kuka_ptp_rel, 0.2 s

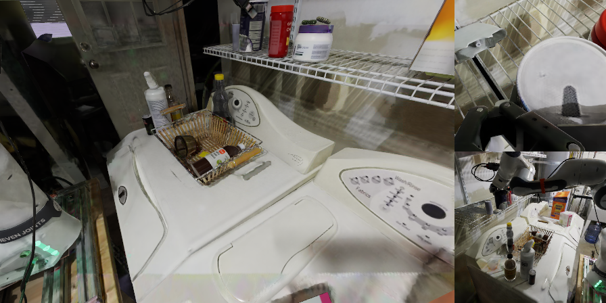R joints 26 18 -21 -78 -29 127 -125, 783 22 419, 56 -40 -72, -59 -81 -1, 85. Camera 274 -544 437, 44 66 -60, 81 -58 -4

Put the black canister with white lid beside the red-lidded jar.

PTP_REL {A1 0.17, A2 -0.22, A3 -0.06, A4 -1.27, A5 -0.70, A6 0.94, A7 0.71}
GRIP(44.4)
